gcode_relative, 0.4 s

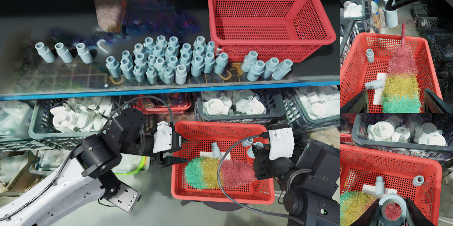R 297 -137 240, 56 42 -71, 61 -79 1, 24. L 193 46 234, 41 -82 -38, -89 -46 4, 55. Camera 46 10 800, 37 20 -91, 47 -88 0

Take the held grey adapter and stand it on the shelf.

T1 G91 G1 X-29.4 Y30.2 Z12.0 A0.2 B0.7 C29.7 S0.0
T2 G91 G1 X1.4 Y-2.6 Z-11.6 A0.2 B0.0 C0.4 S56.0
